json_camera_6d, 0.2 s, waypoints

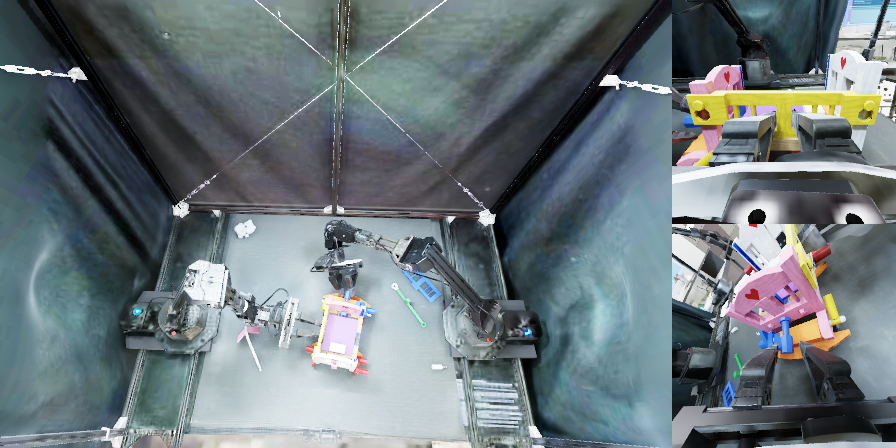R 37 232 1190, 17 98 -1, -79 14 60, 30. L -51 322 1096, 98 18 -8, -20 86 -46, 15. Camera 1215, 2 -47 -88
{"right": {"position": [0.037, 0.232, 1.190], "rotation": [-0.590, 0.098, -0.801, -0.788, 0.142, 0.598], "gripper": 0.030}, "left": {"position": [-0.051, 0.322, 1.096], "rotation": [0.013, -0.472, -0.882, -0.195, 0.864, -0.465], "gripper": 0.015}}

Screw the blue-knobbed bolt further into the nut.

{"right": {"position": [0.035, 0.215, 1.188], "rotation": [-0.586, 0.098, -0.804, -0.791, 0.147, 0.594], "gripper": 0.031}, "left": {"position": [-0.052, 0.322, 1.098], "rotation": [0.025, -0.472, -0.881, -0.189, 0.863, -0.467], "gripper": 0.000}}
